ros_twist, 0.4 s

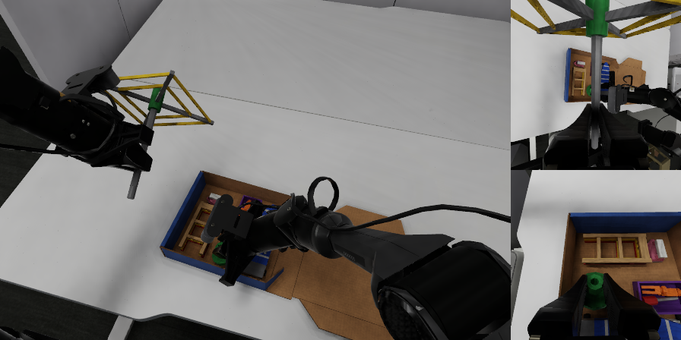R 271 74 43, 3 62 -79, 100 -7 -2, 23. L 274 184 268, 29 -40 -87, 0 -91 42, 10. Camera 5 -61 689, 57 15 -81, 25 -97 0

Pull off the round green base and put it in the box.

right_twist: {linear: {x: 0.001, y: 0.007, z: 0.007}, angular: {x: 0.02, y: -0.01, z: -0.01}}
right_gripper: {position: 0.036}
left_twist: {linear: {x: 0.000, y: 0.000, z: 0.000}, angular: {x: 0.00, y: 0.00, z: 0.00}}
left_gripper: {position: 0.000}
